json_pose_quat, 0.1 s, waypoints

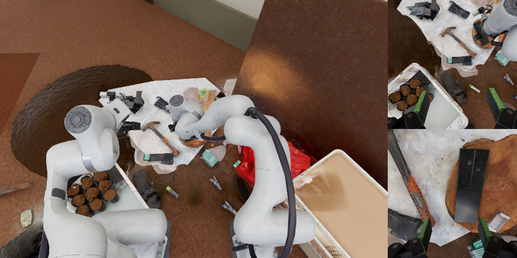R 613 101 144, 15 0 -99, 43 -90 6, 74. L 353 286 590, 48 -2 -88, -2 -100 1, 88. Camera -130 7 1369, 52 1 -86, -1 -100 -2
{"right": {"position": [0.613, 0.101, 0.144], "rotation": [0.014, 0.973, 0.220, 0.072], "gripper": 0.074}, "left": {"position": [0.353, 0.286, 0.590], "rotation": [0.010, 0.968, -0.009, 0.250], "gripper": 0.088}}

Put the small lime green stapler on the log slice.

{"right": {"position": [0.546, 0.099, 0.153], "rotation": [0.007, 0.974, 0.220, 0.056]}}
